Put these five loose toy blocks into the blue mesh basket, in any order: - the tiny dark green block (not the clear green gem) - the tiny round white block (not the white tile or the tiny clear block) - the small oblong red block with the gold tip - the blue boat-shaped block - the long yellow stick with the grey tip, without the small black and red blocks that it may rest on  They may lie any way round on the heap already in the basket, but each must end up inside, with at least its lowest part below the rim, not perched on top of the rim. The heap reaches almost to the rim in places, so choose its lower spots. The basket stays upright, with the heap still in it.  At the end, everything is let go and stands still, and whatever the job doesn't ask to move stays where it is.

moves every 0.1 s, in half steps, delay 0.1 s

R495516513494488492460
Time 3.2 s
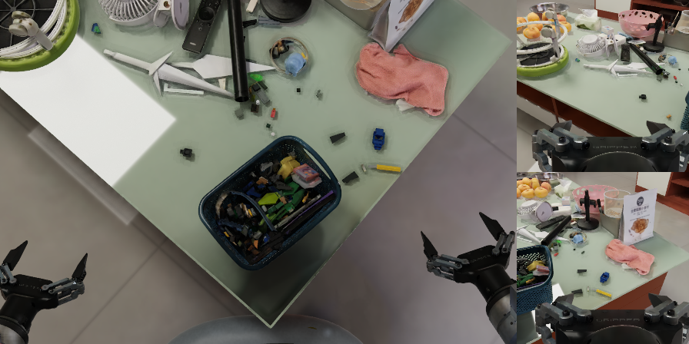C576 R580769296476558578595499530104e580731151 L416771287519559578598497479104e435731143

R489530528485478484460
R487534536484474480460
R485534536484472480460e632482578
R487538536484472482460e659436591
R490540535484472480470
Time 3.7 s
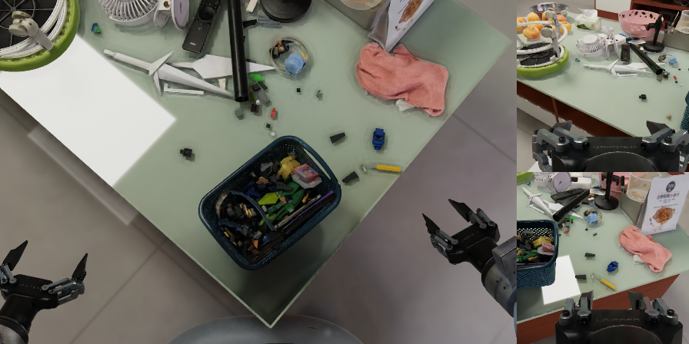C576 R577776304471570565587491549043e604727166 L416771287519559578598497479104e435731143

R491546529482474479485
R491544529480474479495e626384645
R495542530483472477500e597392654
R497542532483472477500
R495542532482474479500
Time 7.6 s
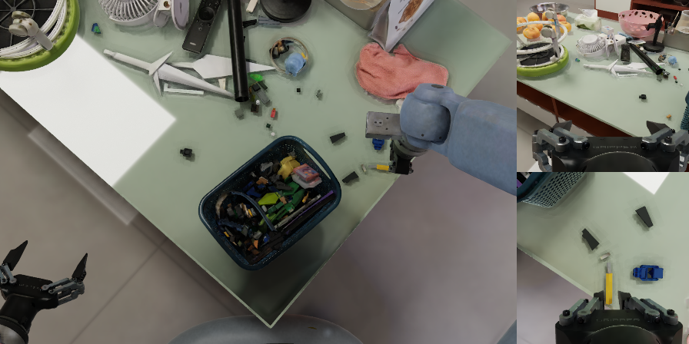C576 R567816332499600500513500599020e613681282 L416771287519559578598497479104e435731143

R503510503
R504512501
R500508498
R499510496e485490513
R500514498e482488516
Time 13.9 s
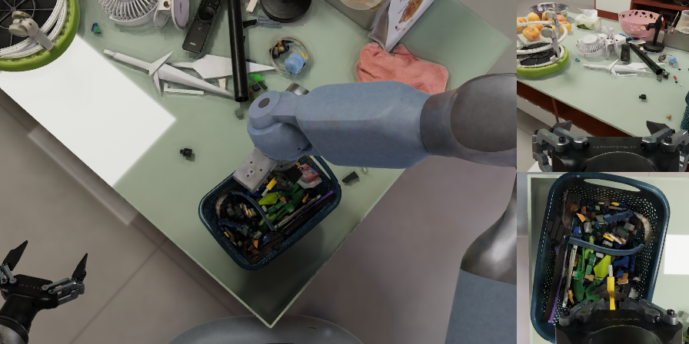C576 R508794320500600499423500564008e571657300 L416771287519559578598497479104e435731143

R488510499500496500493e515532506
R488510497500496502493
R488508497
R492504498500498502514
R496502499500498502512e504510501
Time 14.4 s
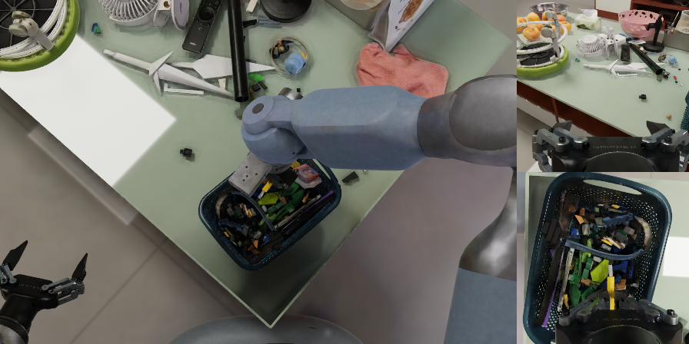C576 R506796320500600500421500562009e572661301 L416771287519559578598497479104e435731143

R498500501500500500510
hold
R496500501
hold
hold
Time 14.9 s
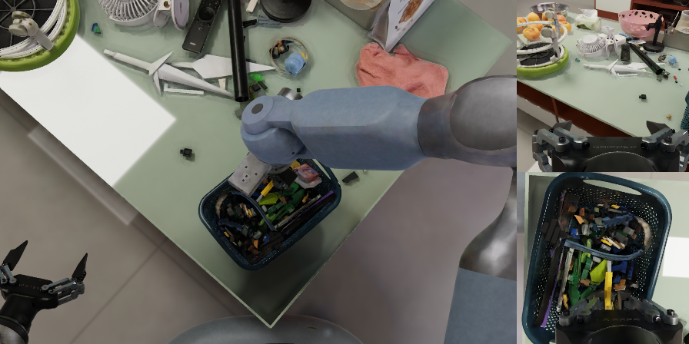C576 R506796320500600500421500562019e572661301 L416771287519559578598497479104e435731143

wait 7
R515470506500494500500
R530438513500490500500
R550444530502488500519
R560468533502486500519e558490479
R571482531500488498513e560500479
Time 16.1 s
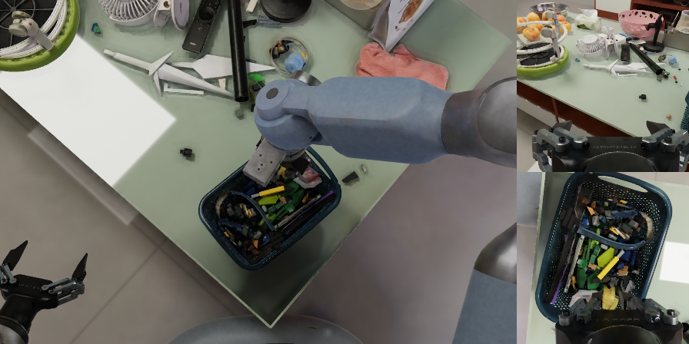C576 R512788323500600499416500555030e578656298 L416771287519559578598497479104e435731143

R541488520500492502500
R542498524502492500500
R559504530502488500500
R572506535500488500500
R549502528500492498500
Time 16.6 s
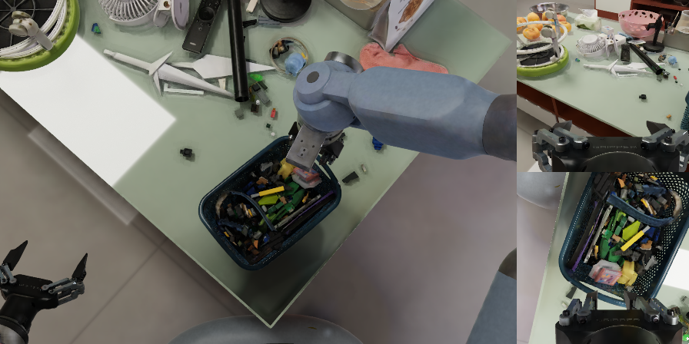C576 R526787329499600499411500545037e588656294 L416771287519559578598497479104e435731143

R547508528502492499500
R555516529502488500500e533520489
R570520533500488500500e542526487
R544516521500494500500
R542518524502494500500
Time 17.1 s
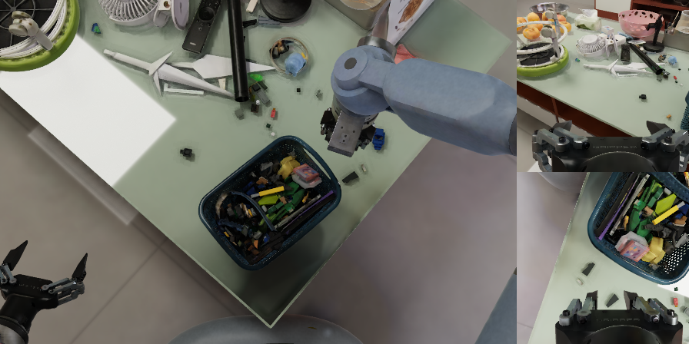C576 R539790336500600499407500536037e595659292 L416771287519559578598497479104e435731143

R552528525500488500500
R569536529500488498500
R546524521500492500500
R541528518500492500500
R546540523500488500500
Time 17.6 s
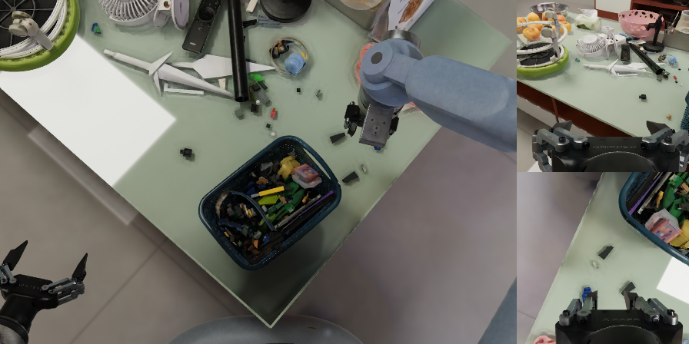C576 R550796341499600499404499527037e598663291 L416771287519559578598497479104e435731143

R555548521499490498500e515540499
R543534518500494498500e513532499
R524532512502496500500
R517532508500494500500
R516534502
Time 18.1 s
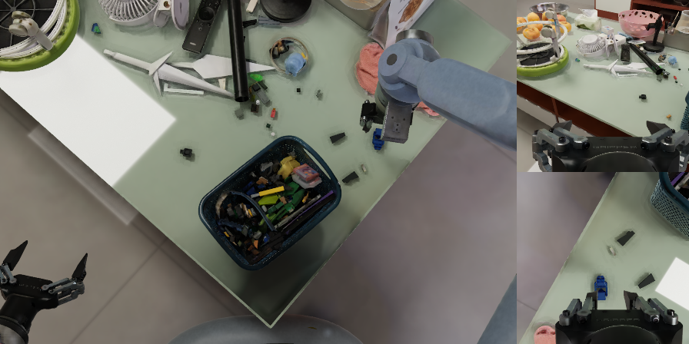C576 R559805345500600500402500519037e600670291 L416771287519559578598497479104e435731143

R513528505500496500500
R511522505
R510518502
R507516504
R508514502500498500500
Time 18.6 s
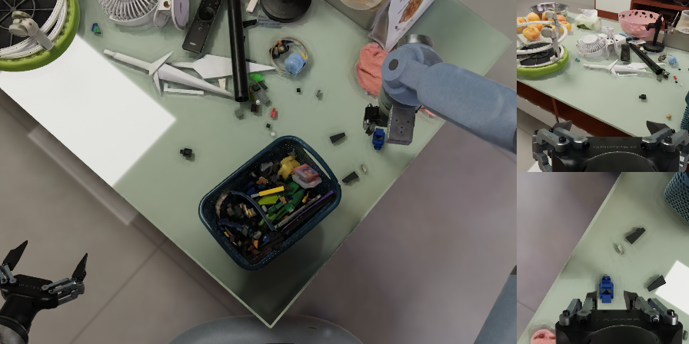C576 R561811346499600499401500516037e599674292 L416771287519559578598497479104e435731143

R508512502
R508512502500498500500
R508512502
R506508499
R504504501e493494504
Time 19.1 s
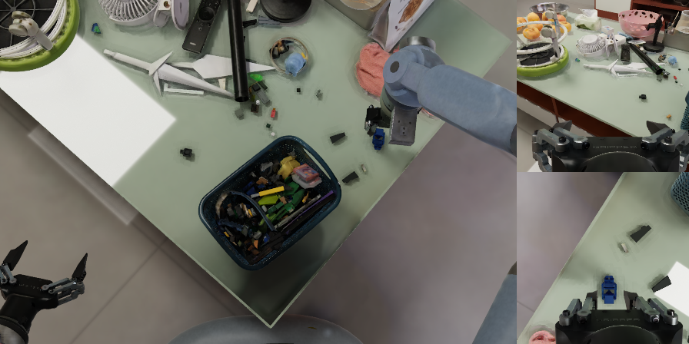C576 R562814347499600499401499515037e598676293 L416771287519559578598497479104e435731143

R502502500e493494504
R503498503
R503496505
R501496502
hold
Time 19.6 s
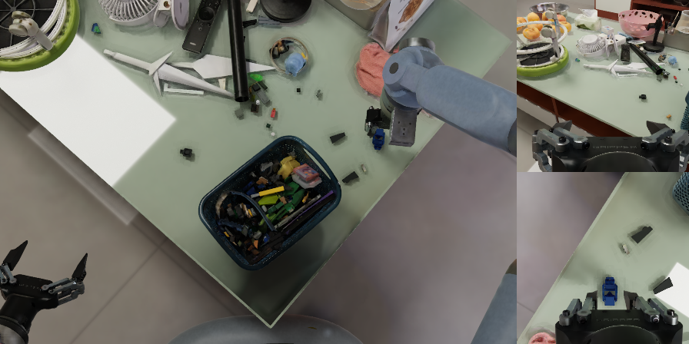C576 R562814347499600499401499515037e597676293 L416771287519559578598497479104e435731143

hold
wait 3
R501512502
R503522505500502500500
R501528502
R500524502
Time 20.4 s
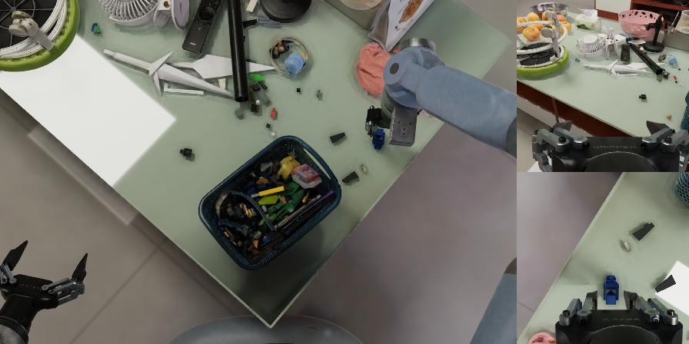C576 R563817347499600499401499516037e597677294 L416771287519559578598497479104e435731143

R500516500
R500512500
R498508500500500498475
R498506500500500498475
R496502499500500500482
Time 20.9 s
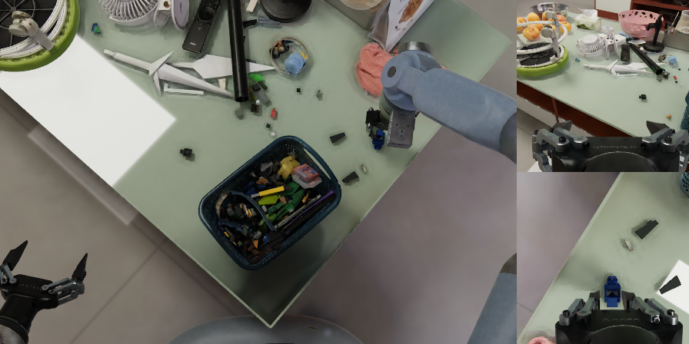C576 R563819348500600500401500516027e596679294 L416771287519559578598497479104e435731143

R499502498500500502491
R499502498500500502491
R499502498498500500491
R499488498
R499474498
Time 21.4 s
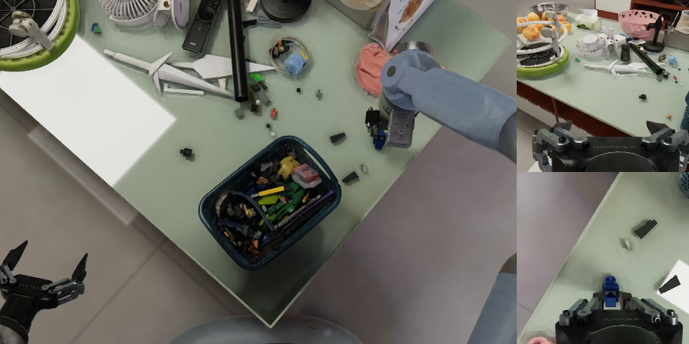C576 R563819347500600499401500516022e596678294 L416771287519559578598497479104e435731143

R500444502
R501420504
R499398506
R497386503
R497426505
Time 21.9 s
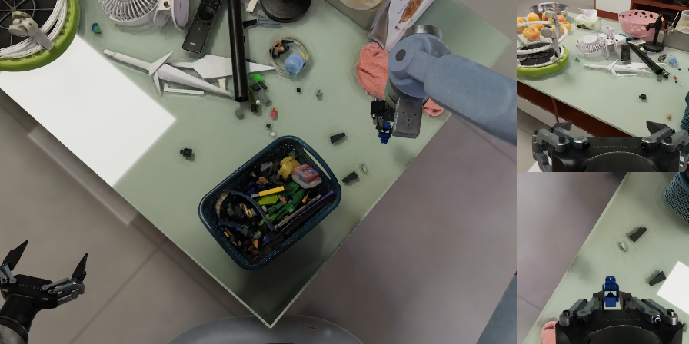C576 R563802347500600498401501516022e600669291 L416771287519559578598497479104e435731143

R497472505
R499498496
hold
hold
hold
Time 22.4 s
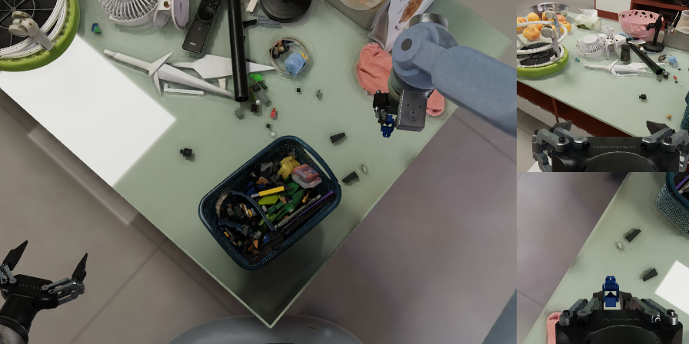C576 R563796347500600499401500516022e601664289 L416771287519559578598497479104e435731143

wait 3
R479482485
R458464469
R441464461
R438474459
R440480459
R438482459
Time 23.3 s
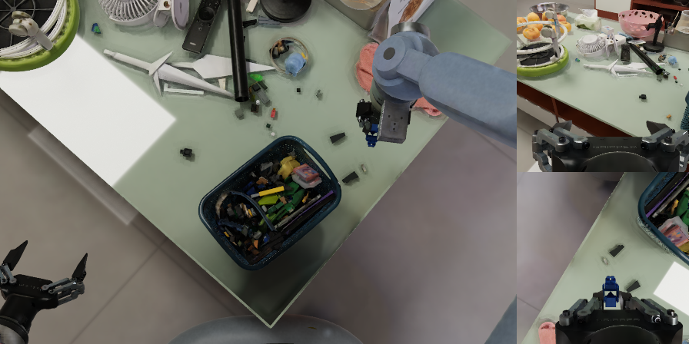C576 R553790339500600499401500517022e601659288 L416771287519559578598497479104e435731143

R438486459e496498501
R438488457e495502503
R437492454
R437496452
R438494457
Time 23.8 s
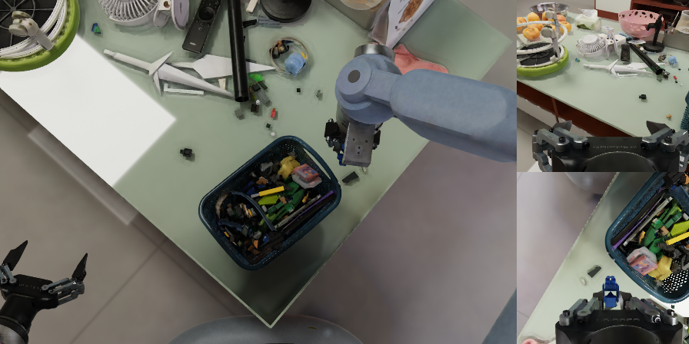C576 R538787329500600499401500517022e598657289 L416771287519559578598497479104e435731143

R440496457
R438500457e480512514
R439502455e480516516
R437510452
R441516455
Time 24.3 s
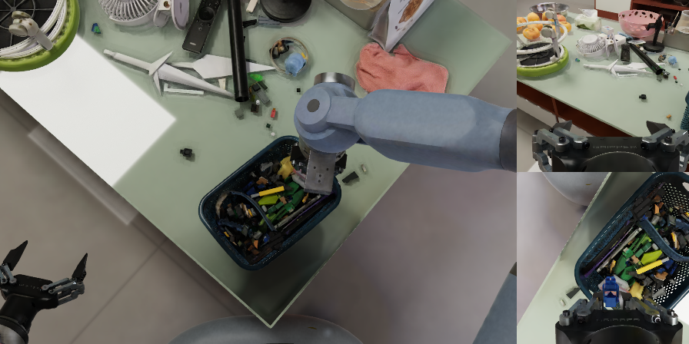C576 R524786319500600499401500517022e592659293 L416771287519559578598497479104e435731143

R448518459
R466512471
R476518482
R480526487
R480526487e491530510
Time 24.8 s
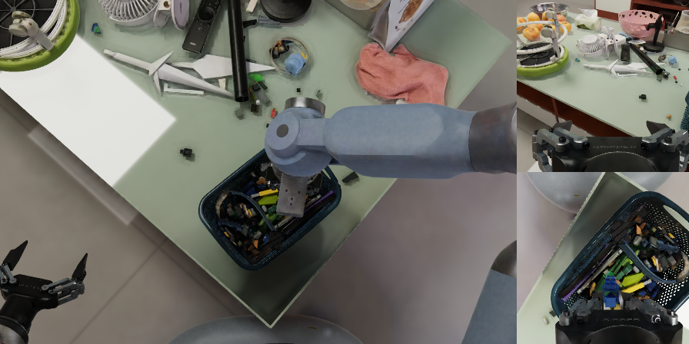C576 R514790312500600499401500516022e586661297 L416771287519559578598497479104e435731143

R485522492e496526507
R487518493
R489514495
R491512496
R491512496
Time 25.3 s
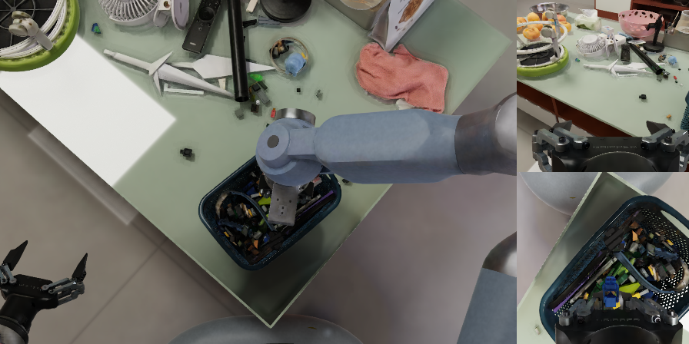C576 R512794310500600499401500516022e584666298 L416771287519559578598497479104e435731143

R491512496
R491512496
R494510499
R498506500502500500514
R500504502502500500513
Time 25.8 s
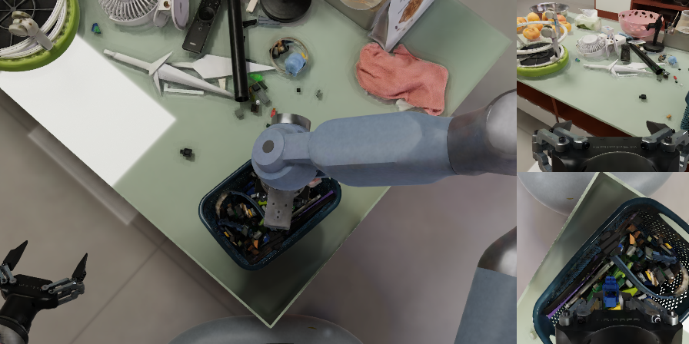C576 R510796309500600499401500516023e582667299 L416771287519559578598497479104e435731143

R499502498500500500510
hold
hold
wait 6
R499474520
R499450541
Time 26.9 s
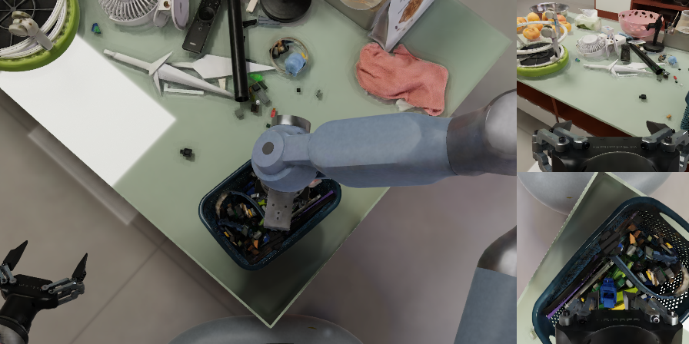C576 R510796309500600499401500516034e582667299 L416771287519559578598497479104e435731143

R496448567502502500484
R499462574502504500484
R499470576502504500489e504504499
R499478576e501514502
R498490578501504502500
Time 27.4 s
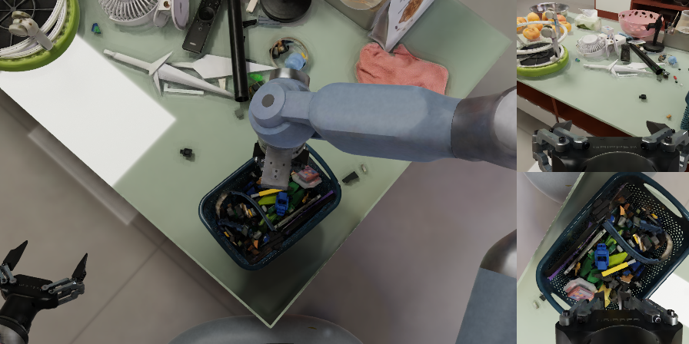C576 R510787324500600499402500517019e582664299 L416771287519559578598497479104e435731143

R500494576
R499500576500504500500
R499508576
R500514576502504500500e481542512
R501524572502506500500e481552510
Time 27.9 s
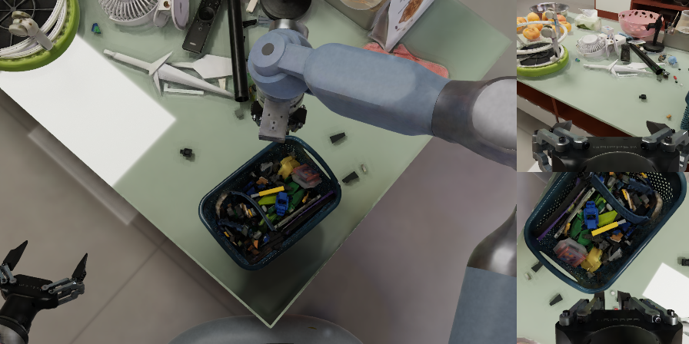C576 R509787342500600499402500519019e577669301 L416771287519559578598497479104e435731143

R499538566
R500542562
R504550554500504500500
R506560545
R506560534500504498500e477566501
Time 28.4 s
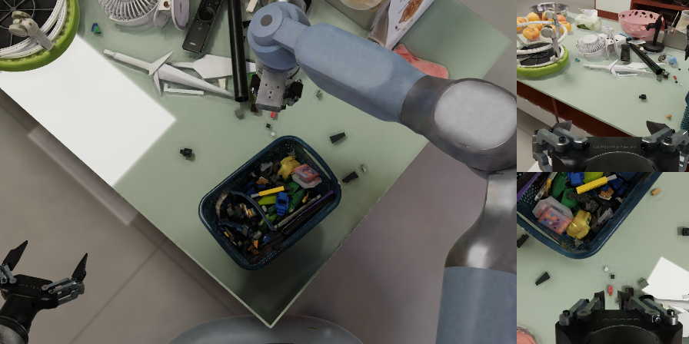C576 R508797357499600499402499522019e570681303 L416771287519559578598497479104e435731143

R505538522e490552498
R500532508
R499532506
R499534504
R503528505
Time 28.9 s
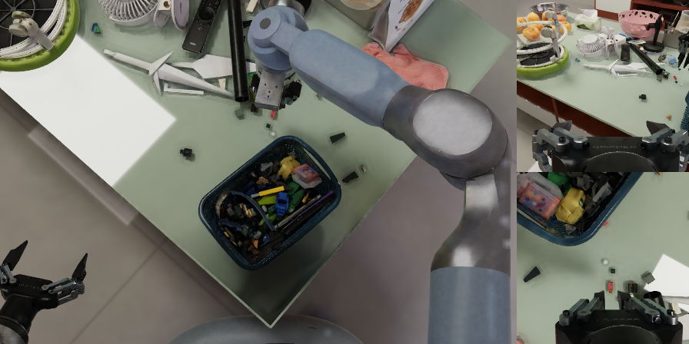C576 R509807361500600500403500523019e566691303 L416771287519559578598497479104e435731143

R503522505e499528496
R503518503500502500500e501528496
R498516500
R503512503
R501512502
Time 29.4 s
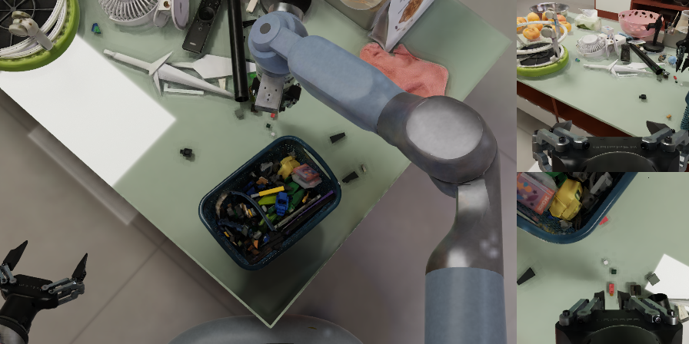C576 R509812361500600499403500524019e564696303 L416771287519559578598497479104e435731143

R500514502
R501512502
R504506501
Re505510497
Re505510497
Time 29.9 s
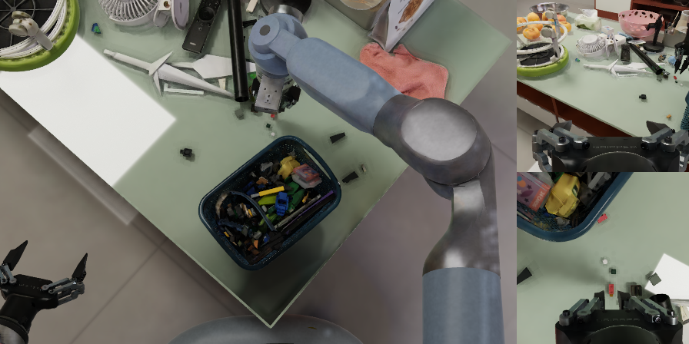C576 R509814362500600500403500524019e563698303 L416771287519559578598497479104e435731143

hold
hold
hold
hold
hold
hold
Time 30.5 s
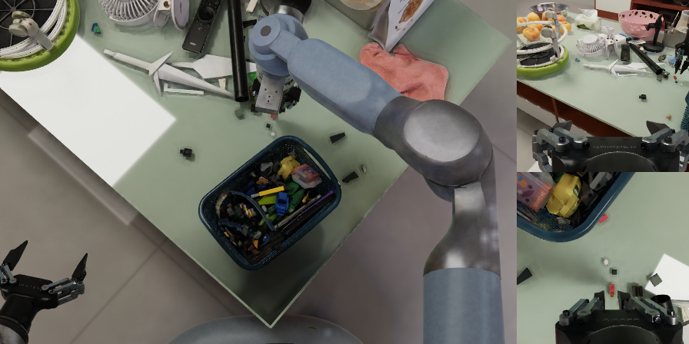C576 R509814362499600499403500524019e564699302 L416771287519559578598497479104e435731143

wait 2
R498512501
R495526503
R494528501
R500524500
R501516502
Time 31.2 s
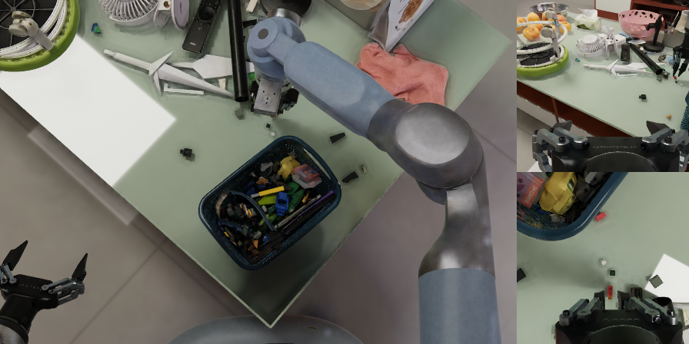C576 R508818362499600500403499524019e562701302 L416771287519559578598497479104e435731143

R502514500
R500508500500500500481e501516496
R500504498500500500481e503514497
R497502497500502502490
R500502500500502500495
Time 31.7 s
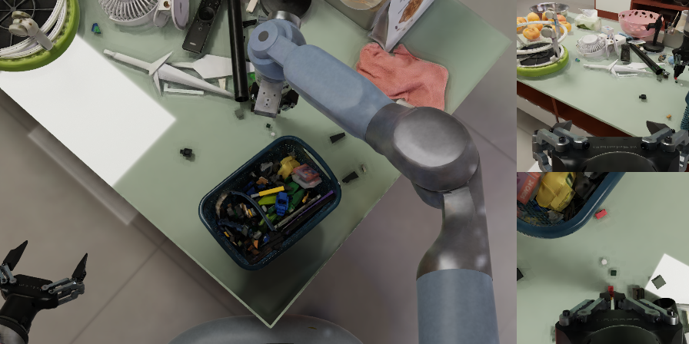C576 R508820362499600500403499524006e561704301 L416771287519559578598497479104e435731143

R500502498500500500495
R500502500500500500495
R498488500
R498474500
R498442501
R499420504
R497396505
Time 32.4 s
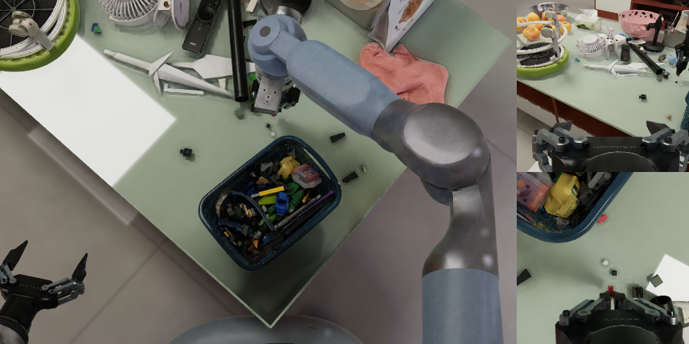C576 R509813362500600499403500525006e564700302 L416771287519559578598497479104e435731143

R495386503e534454502
R495426505e520476501
R491474502
R499500496
hold
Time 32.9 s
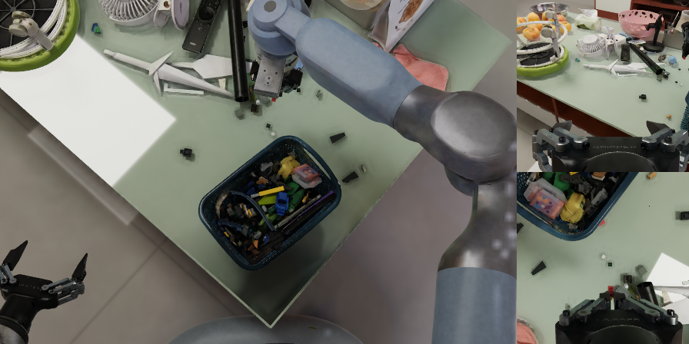C576 R508796362499600500403499524006e570693302 L416771287519559578598497479104e435731143

hold
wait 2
R503474480
R505448460
R503448445
R501464434
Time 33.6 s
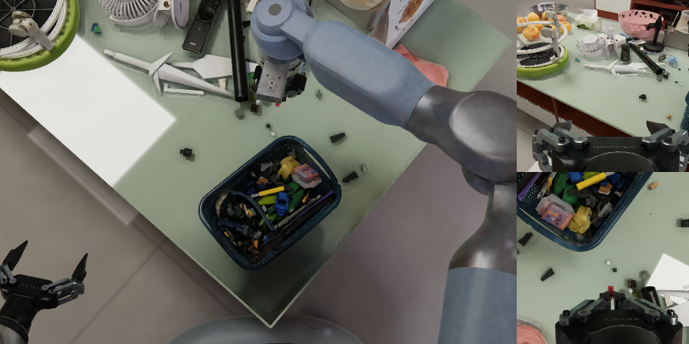C576 R510791357500600500403500526006e576690302 L416771287519559578598497479104e435731143

R503474427
R503482427e540468489
R503488425e536470488
R508494424
R507506426
